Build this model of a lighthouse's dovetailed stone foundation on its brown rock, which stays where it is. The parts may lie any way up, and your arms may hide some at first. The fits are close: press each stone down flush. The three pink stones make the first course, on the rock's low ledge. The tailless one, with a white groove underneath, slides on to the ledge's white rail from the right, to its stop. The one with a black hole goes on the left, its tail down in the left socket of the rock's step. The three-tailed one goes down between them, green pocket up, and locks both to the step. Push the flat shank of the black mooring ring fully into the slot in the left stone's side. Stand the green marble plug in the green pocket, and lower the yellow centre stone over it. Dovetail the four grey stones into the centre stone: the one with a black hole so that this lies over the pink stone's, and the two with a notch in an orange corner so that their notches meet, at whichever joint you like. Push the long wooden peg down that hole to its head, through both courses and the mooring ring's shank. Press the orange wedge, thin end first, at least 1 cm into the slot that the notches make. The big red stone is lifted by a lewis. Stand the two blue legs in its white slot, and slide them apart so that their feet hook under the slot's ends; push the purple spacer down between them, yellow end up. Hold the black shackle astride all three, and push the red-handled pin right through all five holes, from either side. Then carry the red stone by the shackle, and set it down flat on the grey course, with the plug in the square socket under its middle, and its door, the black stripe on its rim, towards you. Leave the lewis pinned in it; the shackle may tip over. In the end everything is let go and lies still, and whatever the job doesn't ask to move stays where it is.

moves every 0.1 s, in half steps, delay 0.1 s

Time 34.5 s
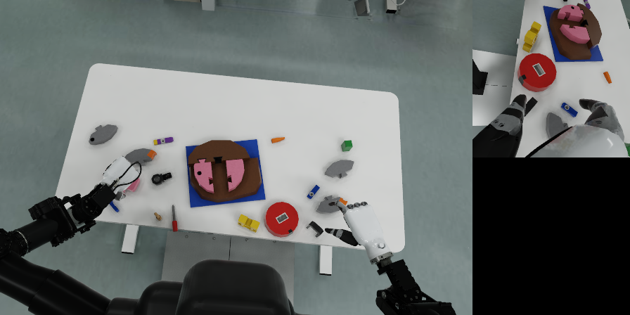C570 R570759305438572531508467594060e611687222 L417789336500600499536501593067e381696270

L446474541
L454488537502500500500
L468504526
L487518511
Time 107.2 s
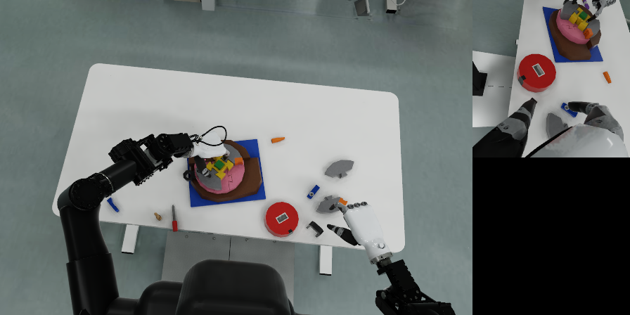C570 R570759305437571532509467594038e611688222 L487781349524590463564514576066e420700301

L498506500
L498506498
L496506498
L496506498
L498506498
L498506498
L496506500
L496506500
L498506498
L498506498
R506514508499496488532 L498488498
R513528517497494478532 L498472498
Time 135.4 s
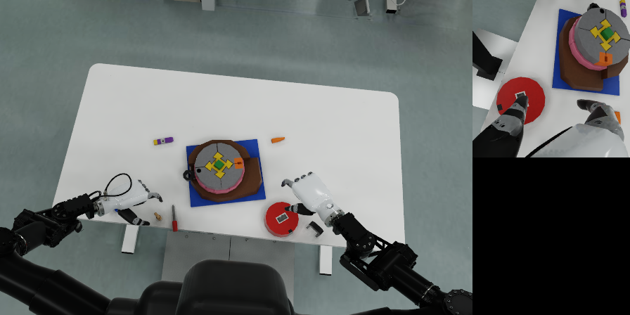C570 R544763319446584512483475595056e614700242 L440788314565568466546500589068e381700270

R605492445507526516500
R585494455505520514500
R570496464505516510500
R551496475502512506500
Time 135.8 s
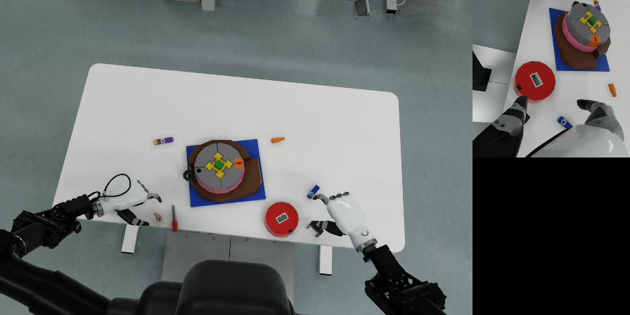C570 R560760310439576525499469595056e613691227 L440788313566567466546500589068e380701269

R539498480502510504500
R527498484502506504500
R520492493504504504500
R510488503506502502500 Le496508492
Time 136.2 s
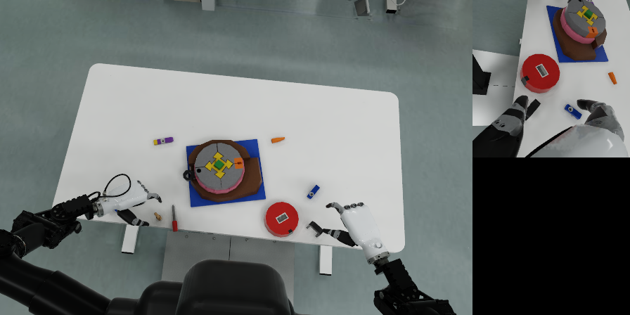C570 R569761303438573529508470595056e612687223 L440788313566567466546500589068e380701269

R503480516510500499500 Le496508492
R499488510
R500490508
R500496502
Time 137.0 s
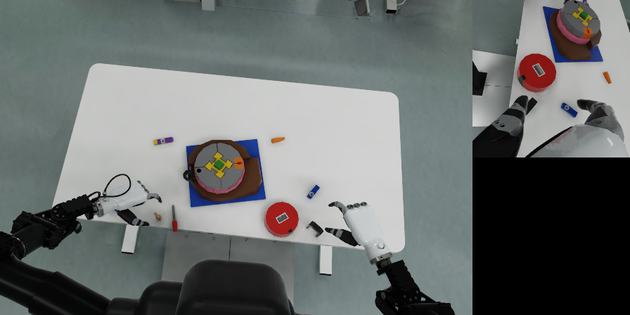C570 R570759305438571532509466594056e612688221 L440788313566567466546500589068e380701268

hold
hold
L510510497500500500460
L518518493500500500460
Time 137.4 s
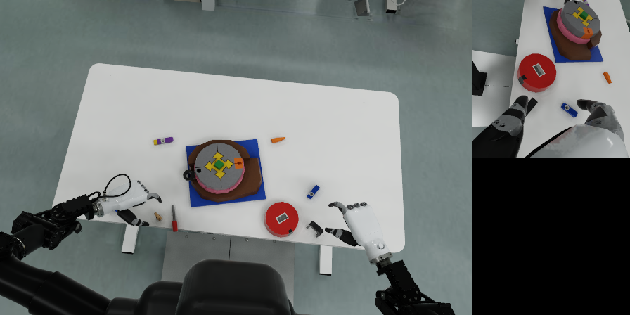C570 R570759305438571532509466594056e612688221 L440788313566567466546500589068e380701268

L521520487498502498477
L519520487498502498493
L515518491
L513514491
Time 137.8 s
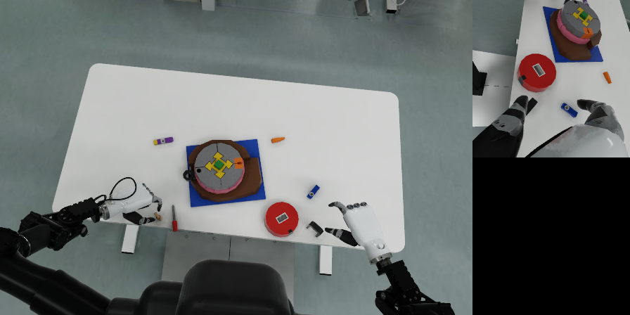C570 R570759305438571532509466594056e612688221 L444792312566567466546500589022e381704270

L508508494e496510494
L504504496e496506492
hold
hold
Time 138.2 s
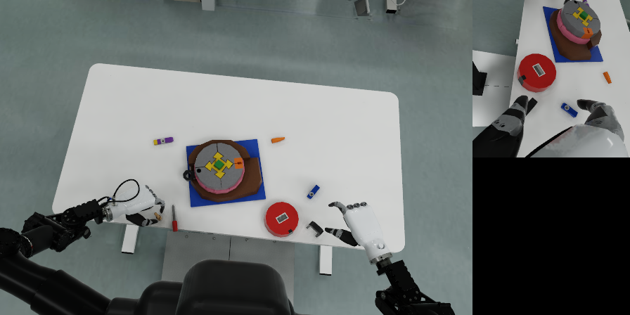C570 R570759305438571532509466594056e612688221 L445793311566567465546500589022e380706270

hold
L500500498500498502480
L500500498500498500480
hold
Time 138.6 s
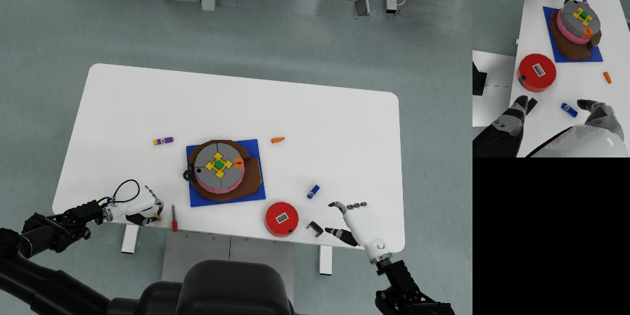C570 R570759305438571532509466594056e612688221 L445794311566567466546501589007e380705270

hold
hold
hold
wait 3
R492498500497498514468 L500484500
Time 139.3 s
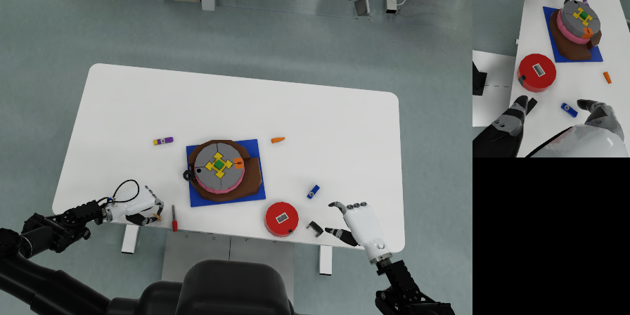C570 R570759305438571532509466594056e612688222 L445793311566567466546500589007e380705270

R482494499494498526468 L500466500
R466490498491496545488 L516446503501500492496
R454486497488494561500 L534436502501502484496
R442488498482496565500 L562430498498504472496
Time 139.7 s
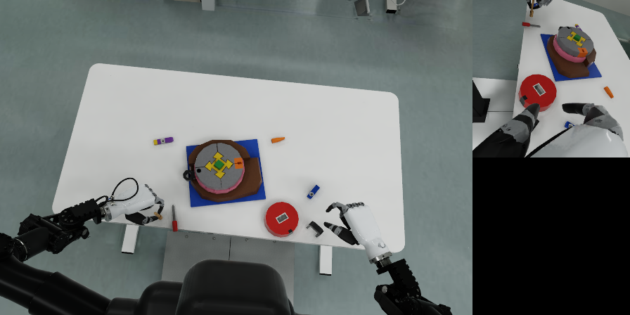C570 R566756305424558529515472595026e612689224 L446788310568565466546500589007e379703268

R458494497487496543500 L544458499499502480496
R482502493499494518500 L516488499502502494496
R481504487493498545500e508598433 L538470498499500482496
R482528475483498545500e506606432 L538470498499500482496
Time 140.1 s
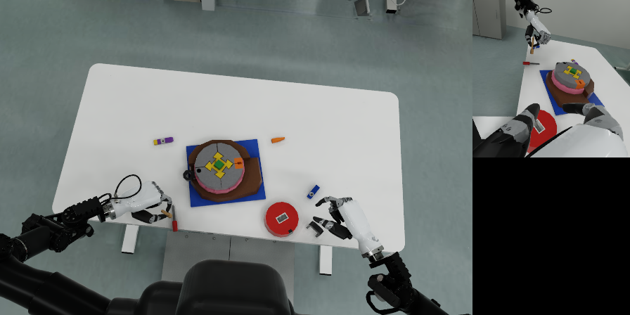C570 R558750307409534525518479596026e614693230 L454779310574556464546495588007e379702268

R466518474475498580500e496662406 L558458492498504474496
R458506475467502610500e475706389 L582438493498504462496e505534512
R456496475462506635500e448732381 L599426488497506456496e507546518
R459490479459508645500e419732387 L595430486495504456496
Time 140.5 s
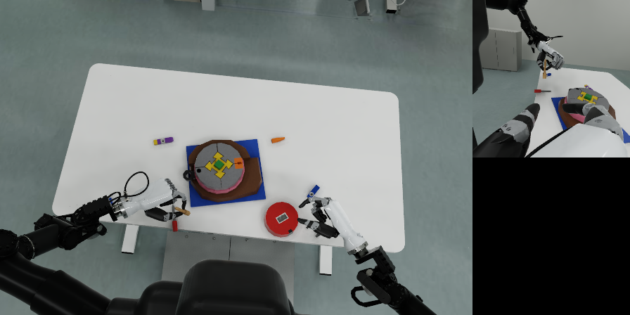C570 R545748306401501512512493599026e613713226 L469767310586536463545484588007e381707271

R457492483462508631500e401690416 L597430486495504456496
R443482492477502606500 L599428486495506454496
R450478497487500575500 L601426486497506454496e536582528
R462478502492500557500e421572479 L601428486497504454496e544594523
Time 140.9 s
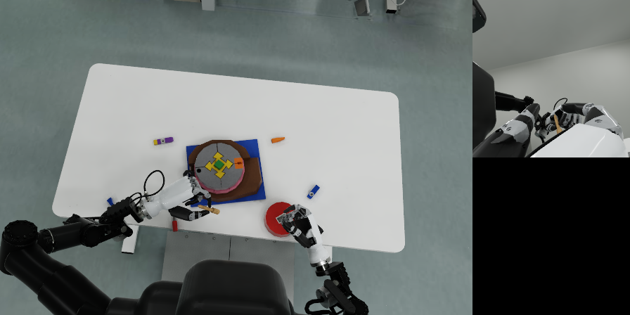C570 R536746302430432521505525597026e598746213 L489751308592506460540472588007e386718278

R470474504494500538500e432550476 L591434488493504456496
R474478506496502524500 L587436489496504460496
R484478505499500510500 L573444489498504466496
R488482505e469514482 L560456492496504472496e554572499
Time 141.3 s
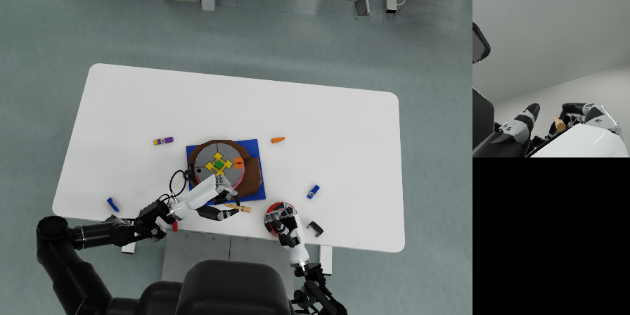C570 R530741303448418524498529596026e587755210 L508738306589478459532464588007e397734283

R496488504e462514476 L544468495499502480496e541566485
L532480498495500484496
L524484499497500490496
Re475508484 L518484499500500492496
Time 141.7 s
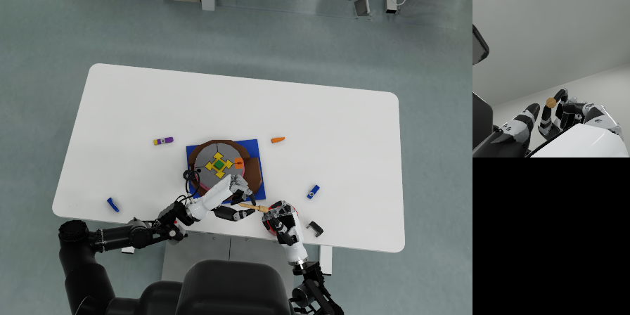C570 R529739304448418523497529596026e583757207 L516732305585467458528461588007e405744282

Re475506484 L510490501e511526485
L502494502e505522484
L498502504
hold
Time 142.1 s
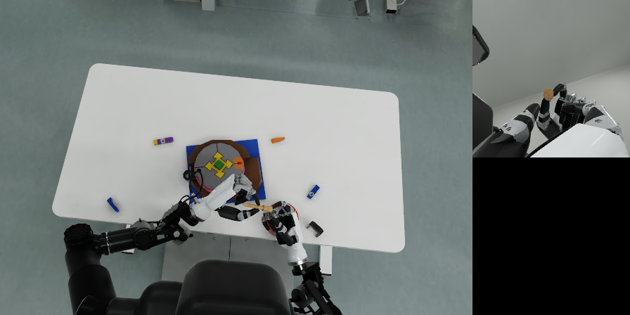C570 R529739304448418524497529596026e580758206 L518730305583464458527460588007e407748281

hold
hold
hold
hold
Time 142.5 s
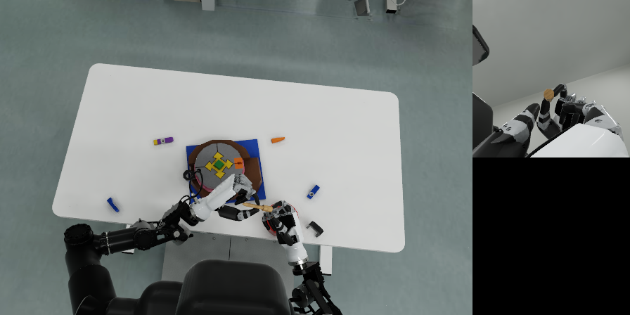C570 R529739304448418524497529596026e580758205 L518730305583464458527460588007e407748281

hold
R494488502
R488478505
R486474505500498500500
R486476505
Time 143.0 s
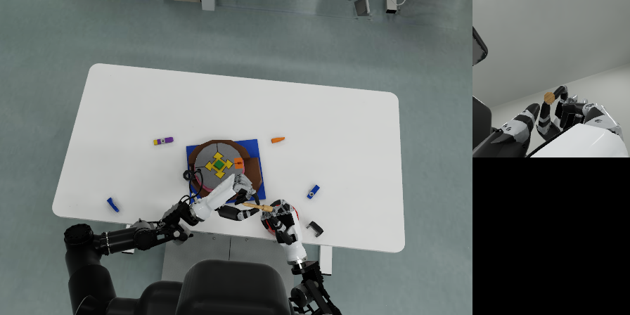C570 R527737305448418524497530596026e579758205 L518730305583464458527460588007e407748281

R490480505e484506497
R490482505e482508495
R494490502
hold
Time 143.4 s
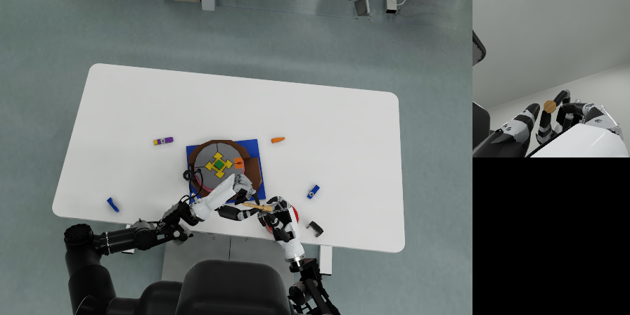C570 R525733305447418523496529596026e577759205 L518730305583464458527460588007e407748281

hold
hold
R500500500500500498474
R500500500500500498474
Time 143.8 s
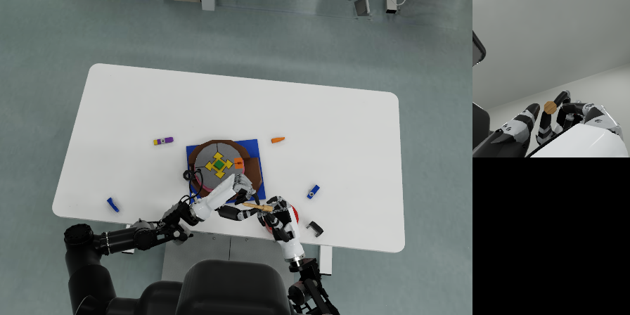C570 R525733305448418523497529596019e577759205 L518730305583464458527460588007e407748281

R500500500500500500491
R500500500500500500492
R500500500500500500492
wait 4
L500500500500500500515
L500500500500500500515
L500500500500500500509
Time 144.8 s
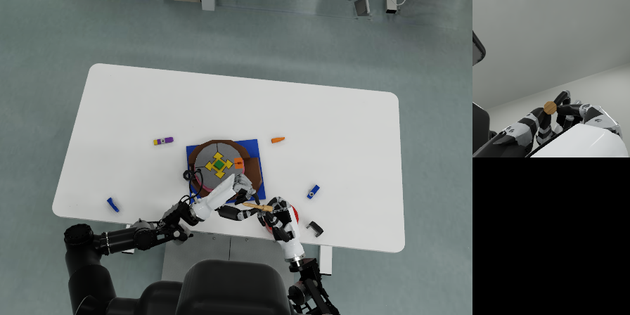C570 R525733305447418523497529596012e577759205 L518730305583464458527460588010e407748281

hold
hold
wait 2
L484506507
L469512514
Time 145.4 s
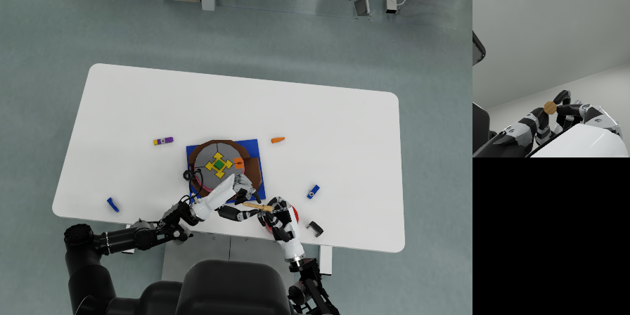C570 R525733305447418523497529596012e577759205 L517730305583464458527460588014e406748280

L445522519501494510500
L427528519503490518500e433486450
R489508509505496488492 L401532516504482532500e405462430
R477514519510492473492 L383538515502474540500
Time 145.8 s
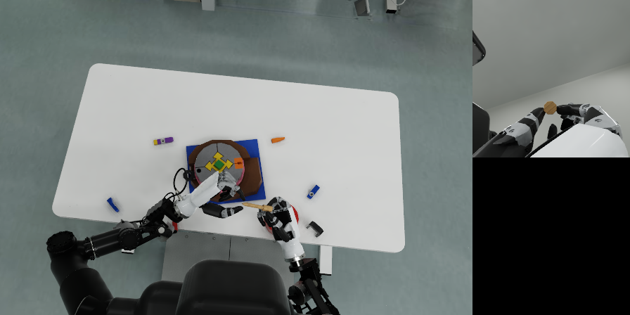C570 R525733305447418523497529596012e577759205 L508733308586469459527460587014e399746276

R460522535519486455492 L372536512505474546500
R447528545524480440492 L371538514507474548500
R436532560529474426492 L371538512507476548500e437384420
R426534569537470416492 L372538512505474548500e457382423
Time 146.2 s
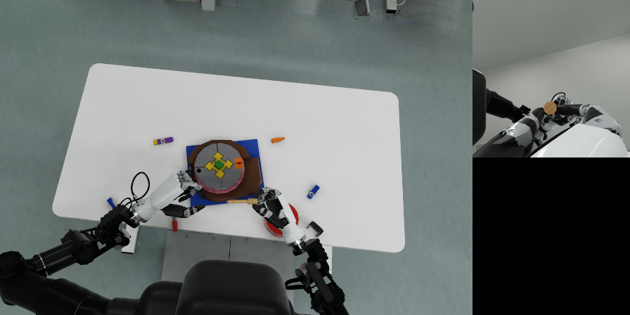C570 R517739311423437509495520598012e583761218 L484740310597498475523464591014e379727261

R422530573539470413492 L372542510505474548500
R423526575539472415492 L372540510505476548500
R423524575541470415492 L372536508505476546500
R423522575541470415492e474414668 L372536508507474546500
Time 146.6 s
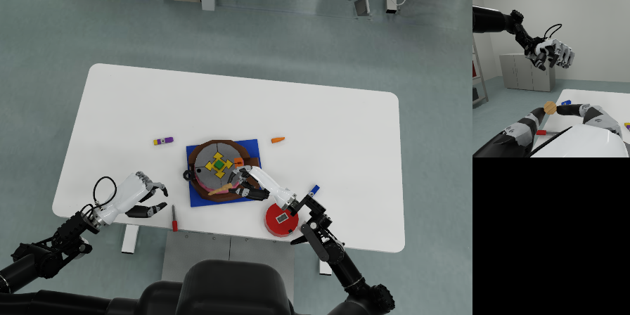C570 R497752326403505477477504597012e588754253 L455748313594534495517466593014e374700247

R421514575539472419492e450402655 L376538508505476546500
R423508575539472421492 L380536507503476544500
R430502559532476438492 L400526508504480536500
R435496546525480452492 L423504517510486527500
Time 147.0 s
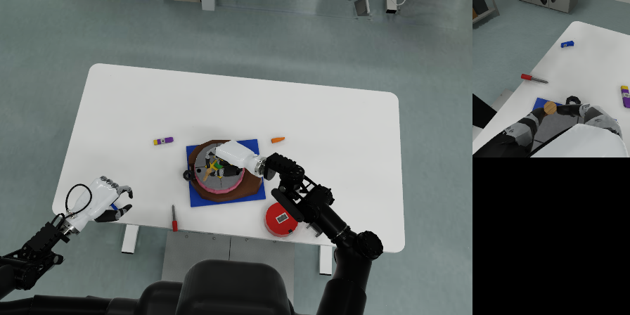C570 R485761338426560468460501592012e580738279 L433756313580559509512469594014e378685243

R456510527514486469492 L445502513507490520500
R469510514509492483492 L458504507503490516500
R486520505503496492492 L470504504503494512500
R492518500 L476504501502496508500
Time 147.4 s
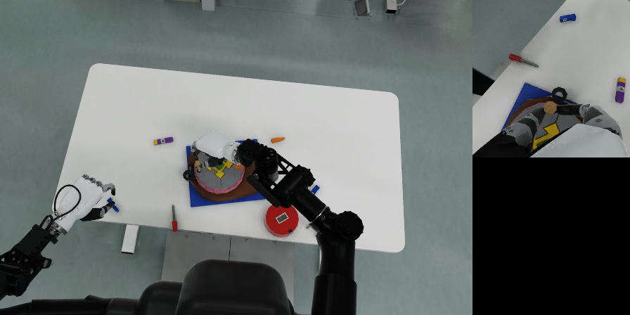C570 R476764345447580470452501588012e566728289 L420757316569570518509467594014e379682238

R498510500 L484502505
Re504492502 L494498504
Re504492502
hold
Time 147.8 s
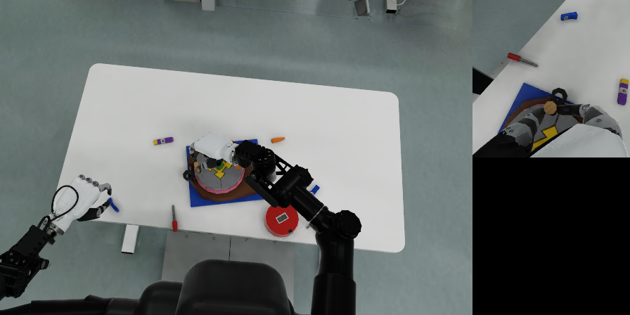C570 R475767344448580470451501587012e565728290 L417758316566572520509466594014e379682238

hold
hold
hold
hold
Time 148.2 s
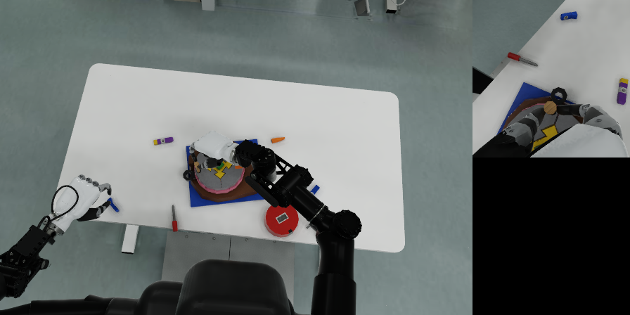C570 R475767345448580470451501587012e566728290 L417758316566572520508466594014e379682237

R502504504498500502492
R507510510496500502492
R505514510
R498514504
R498510500
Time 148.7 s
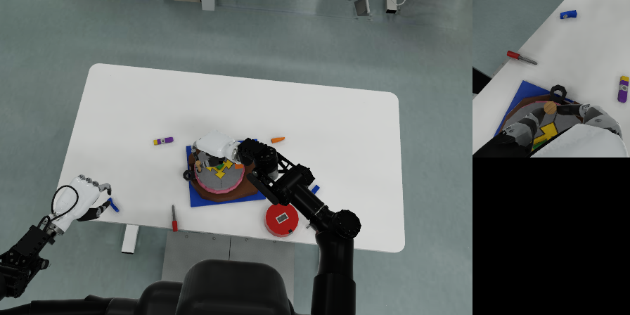C570 R476768346448579469451502587012e565728290 L417758316566572520508466594014e379682237

R500506498
hold
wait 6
R500508500
R500516502
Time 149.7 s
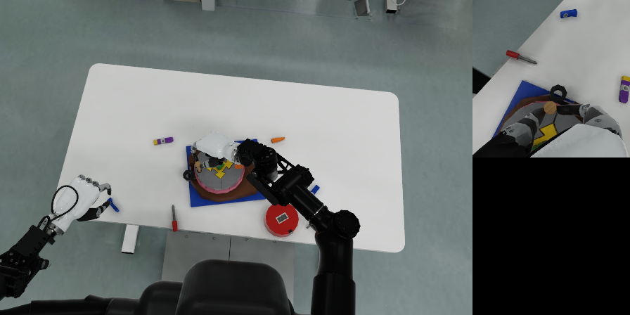C570 R476770346448579469451502587012e565728290 L417758316566572520508466594015e379682237

R500520502
R500520500
R498520500
R498522500
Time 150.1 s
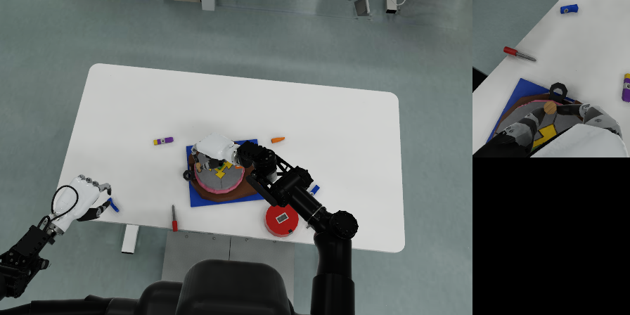C570 R476773346448579469451502587012e564730289 L417758316566572520508466594015e379682237

R498520500
R500520500e498496502
R500520500e498494502
R500512504
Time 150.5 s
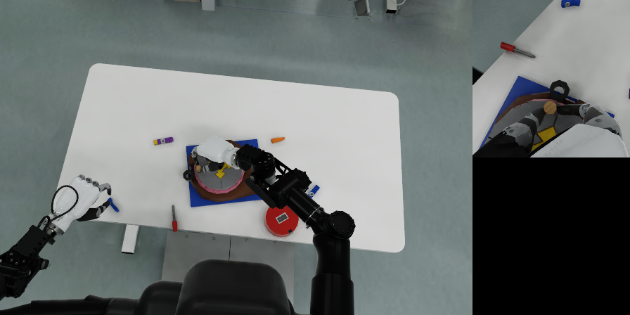C570 R476779346448579468451502587012e563731289 L417758316566572520508466594015e379682237

R500514504
R500516502
R500510502
R500506502
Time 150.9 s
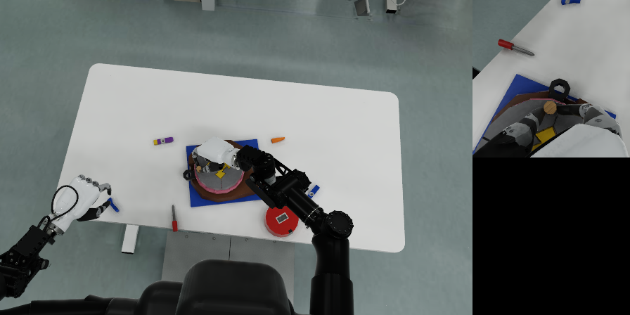C570 R476781346447579468450502587012e563731289 L417758316566572520508466594015e379682237

R500506500
R500506500
R500506500
R500506500
R500506500
R500506500
R500506500
R502506500
R502506500
R502506500
R502506500
R502506500500502498522
R502506500500502498522
R502506500500502498513
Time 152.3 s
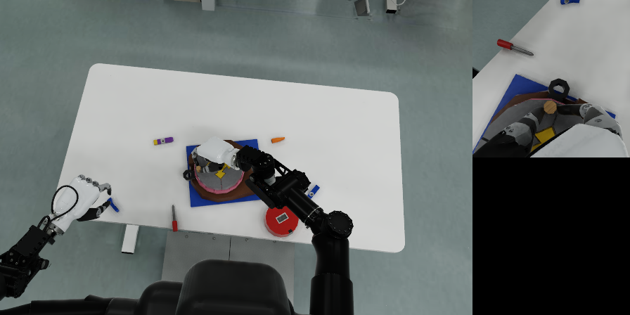C570 R476781346448579469451502587018e563731289 L417758316566572520508466594015e379682237

hold
hold
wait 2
R504484504
R510470505
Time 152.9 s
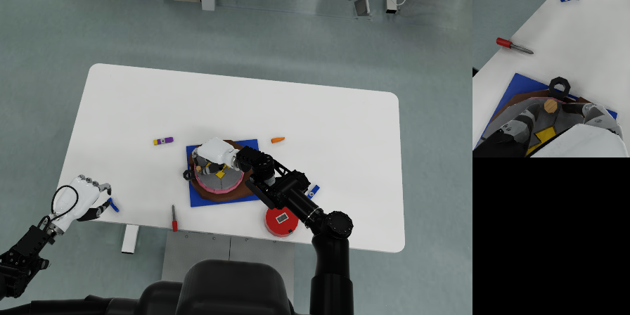C570 R476782346448580469451502587025e563731289 L417758316566572520508466594015e379682237

R537470522507502490500
R560478534511506477500
R583490549516510467500
R596498556519510459500
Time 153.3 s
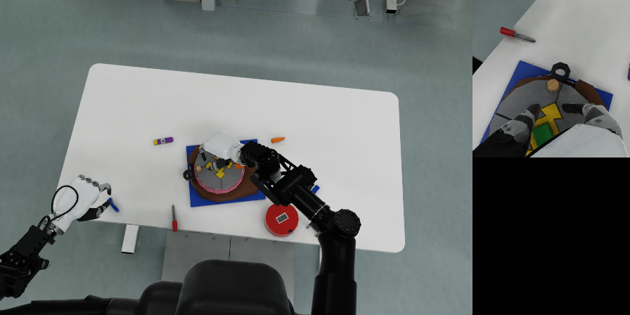C570 R485778350457586474454504589025e566726290 L417758316566572520508466594015e379682237

R604500560519512457500
R602498562521512457500
R604500562521512457500
R604500562521512457500
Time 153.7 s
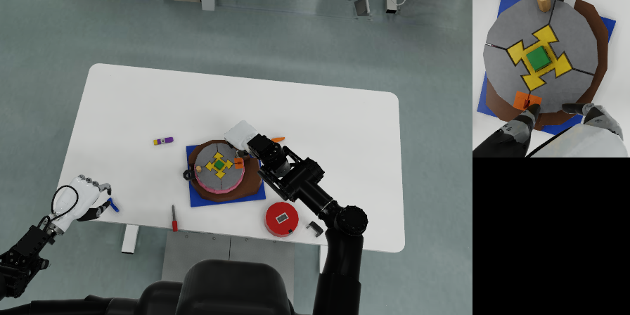C570 R503780360482597487461505592025e569720291 L417758316566572520508466594015e379682237

R596500556519512459500e492470506
R587498551518512463500e486476507
R563492544516508473500
R550498533511506477500
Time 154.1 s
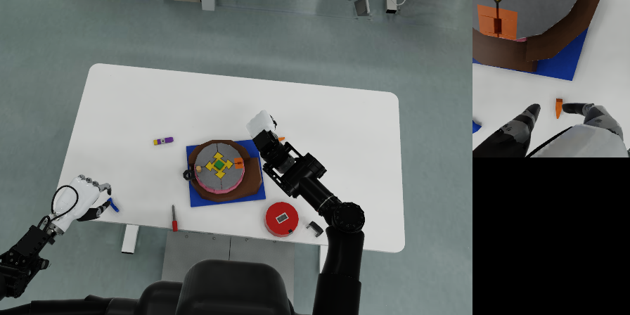C570 R526781372515599502471502596025e567715292 L417758316566572520508466594015e379682237

R538500524507504484500
R527498520507502488500
R521498515505502490500
R515498511503502492500
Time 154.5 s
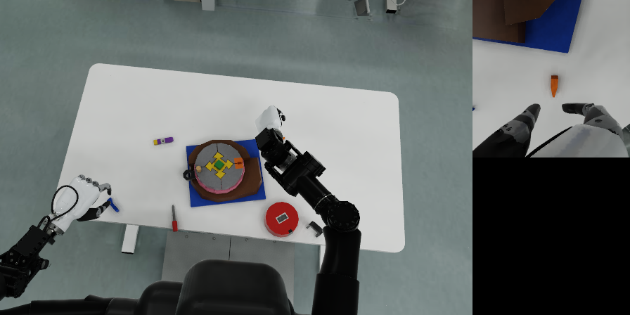C570 R534782377526596506474501596025e565715293 L417758316566572520508466594015e379682237

R508496507
R502496504
hold
hold
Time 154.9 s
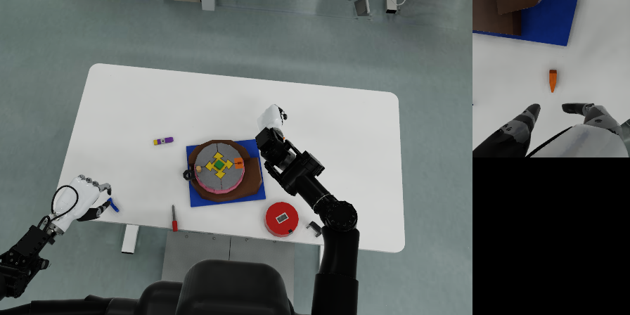C570 R536782378529595507475500597025e564715293 L417758316566572520508466594015e379682237

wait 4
R502516502500500500496
R504532502
R506554498
R506566500500498500500
R508568498
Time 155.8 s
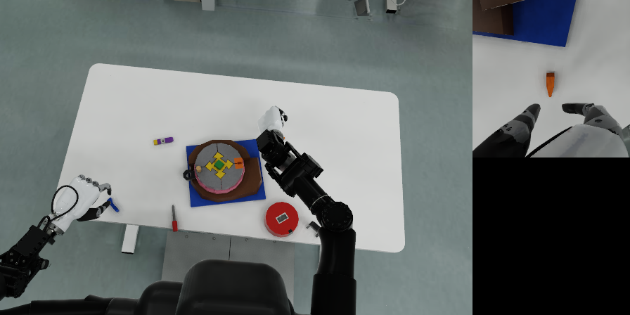C570 R537788379529595509474499597025e563719293 L417758316566572520508466594015e379682237

R510564497
R510550497
R508540498
R506530500
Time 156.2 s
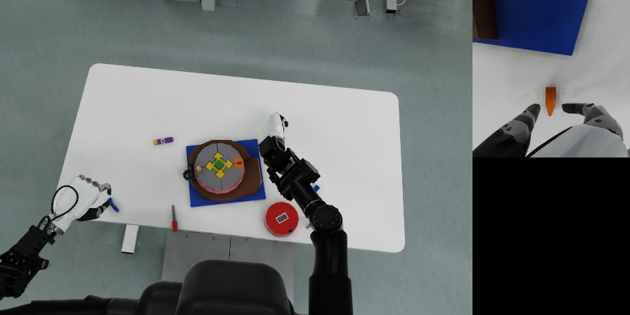C570 R539799380529595509474499596025e559725292 L417758316566572520508466594015e379682237

R504526498
R500516498
R498508496
hold
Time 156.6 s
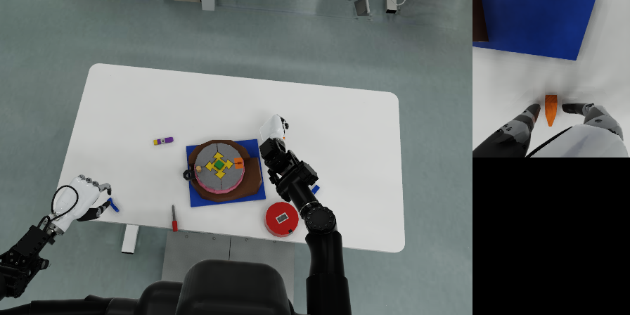C570 R540803380529595508474500596025e557727291 L417758316566572520508466594015e379682237

hold
R504502500
R504502500
hold
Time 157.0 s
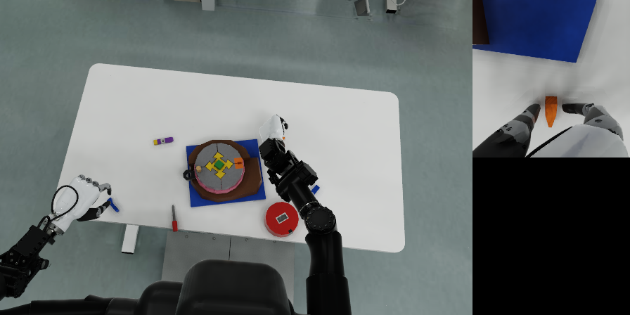C570 R539803380529595508474500596025e557727291 L417758316566572520508466594015e379682237

hold
hold
R500502498500498500477
R500502498500498500477
R502500500500500500492
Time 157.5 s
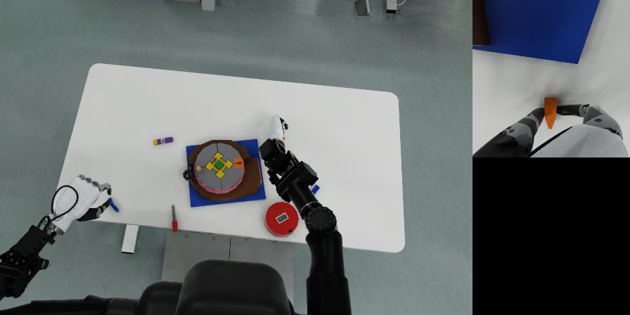C570 R539803379529595508473500596011e557728291 L417758316566572520508466594015e379682237

R500498502500500500492
R500498502500500500492
hold
hold
